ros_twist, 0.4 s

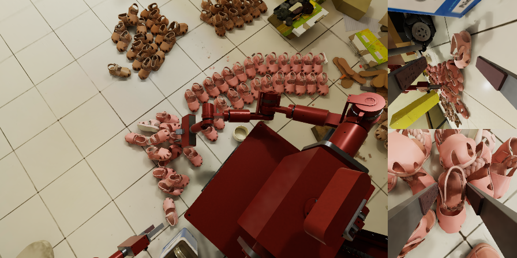R 523 19 79, 40 36 -84, 66 -75 0, 47. L 285 424 125, -20 -76 -62, 31 55 -78, 88. Camera 285 150 1192, 17 -20 -97, -76 -65 0

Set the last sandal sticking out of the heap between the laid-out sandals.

right_twist: {linear: {x: -0.020, y: -0.027, z: 0.071}, angular: {x: -0.02, y: 0.05, z: -0.09}}
right_gripper: {position: 0.002}
left_twist: {linear: {x: 0.000, y: 0.000, z: 0.000}, angular: {x: 0.00, y: 0.00, z: 0.00}}
left_gripper: {position: 0.089}
